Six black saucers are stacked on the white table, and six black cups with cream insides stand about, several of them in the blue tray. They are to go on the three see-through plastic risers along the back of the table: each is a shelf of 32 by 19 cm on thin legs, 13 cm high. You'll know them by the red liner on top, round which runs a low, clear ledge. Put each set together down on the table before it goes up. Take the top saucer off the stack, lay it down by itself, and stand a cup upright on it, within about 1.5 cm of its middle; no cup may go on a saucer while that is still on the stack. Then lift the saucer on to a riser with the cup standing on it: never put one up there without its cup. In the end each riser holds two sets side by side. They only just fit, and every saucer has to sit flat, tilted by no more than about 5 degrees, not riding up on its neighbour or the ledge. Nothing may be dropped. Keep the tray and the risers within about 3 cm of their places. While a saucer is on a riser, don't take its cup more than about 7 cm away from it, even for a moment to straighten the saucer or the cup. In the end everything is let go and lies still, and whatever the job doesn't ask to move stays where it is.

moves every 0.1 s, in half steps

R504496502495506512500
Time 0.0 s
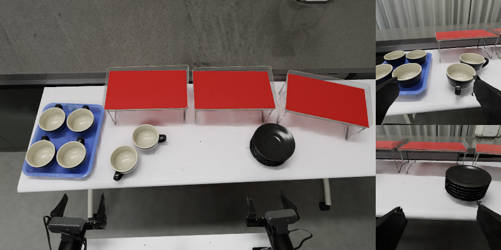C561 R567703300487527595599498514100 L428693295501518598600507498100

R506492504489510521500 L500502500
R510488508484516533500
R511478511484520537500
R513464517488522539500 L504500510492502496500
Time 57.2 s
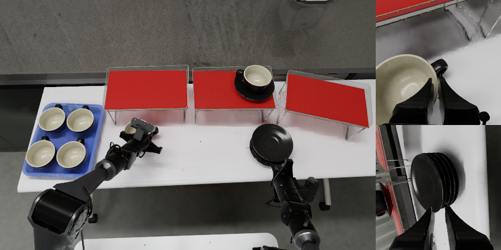C561 R581707325513559580492581441015 L469714358525568569593504463006

R499536520490498502500
R499534522490498502500
R499528520492498502500
R497520518
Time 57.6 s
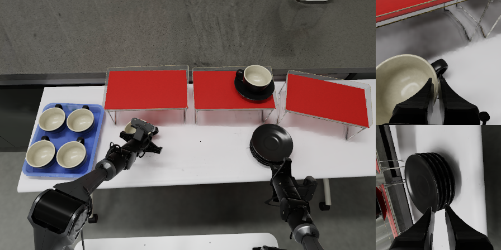C561 R581710326512562577491578438015 L469714358525568569593504463006

R497518514
R497516514
R497516514
R497516514
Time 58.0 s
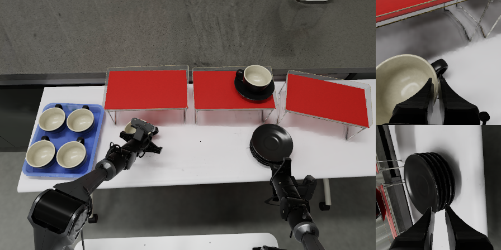C561 R581710326512563577491578438015 L469714358525568569593504463006

R498514510
R498508506
R500504504
R500502502
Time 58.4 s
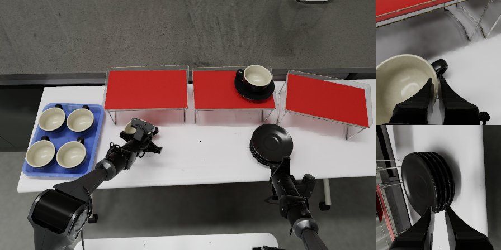C561 R581712327512564576491577437015 L469714358525568569593504463006

hold
hold
hold
R502506510498500500500
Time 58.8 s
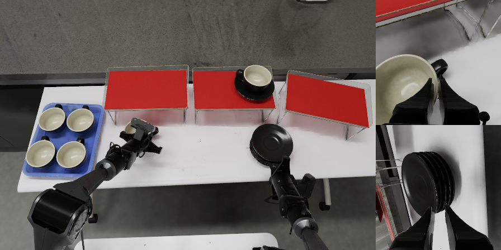C561 R581712328512564576491577437015 L469714358525568569593504463006

R503510522494500500500
R503516530492500500500
R505518530492500500500
R503514518
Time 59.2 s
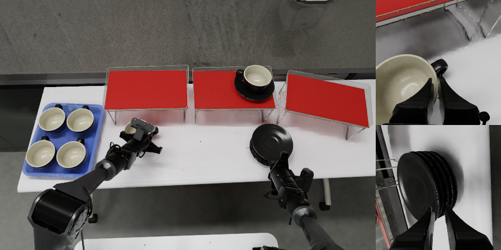C561 R582715332511567573491574433015 L469714358525568569593504463006

R503512514496500502500
R501512514496500502500
R501510512
R502508510496500500500
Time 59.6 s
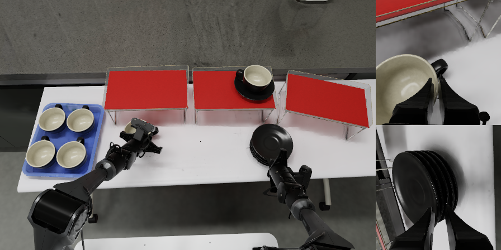C561 R582717334511569571491572431015 L469714358525568569593504463006

R502506510
R502504508
R502506506496502502500
R502508508
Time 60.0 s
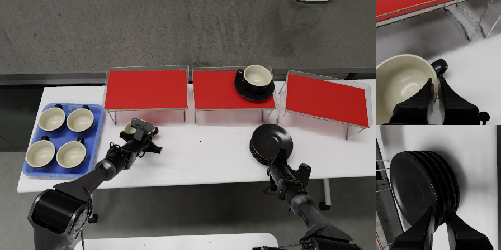C561 R582718336511570570491571430015 L469714358525568569593504463006

R502506506
hold
hold
R500496500
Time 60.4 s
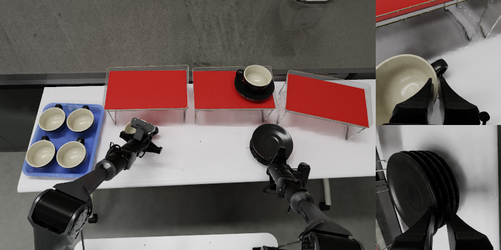C561 R582720337511571569490570429015 L469714358525568569593504463006

R500496500
R500494498
R500496498
R500496500
R500496500
R500496498
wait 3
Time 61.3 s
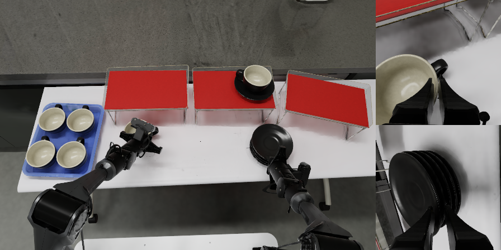C561 R582719337511571570490571430015 L469714358525568569593504463006

hold
hold
R500502498496500500484
R500504498496500500484
R500502500498498500494
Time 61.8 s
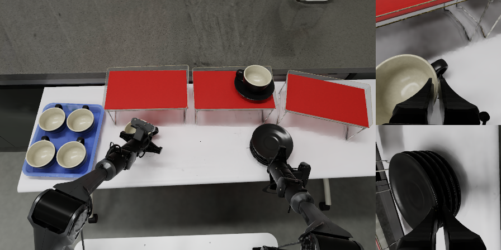C561 R582719337511571570490571430007 L469714358525568569593504463006

R500504498498498500494
R498482498508498498494
R498460498518498495494
R498446496524500495494
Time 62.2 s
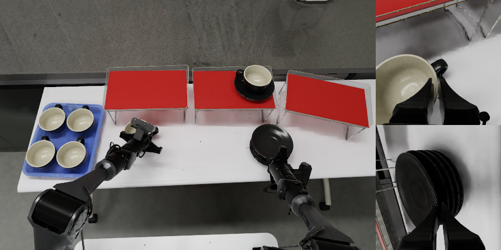C561 R582716336511569572491573432006 L469714358525568569593504463006

R500442498528500495495
R502448508526500495495
R503460514522500497495
R503470516518500497496
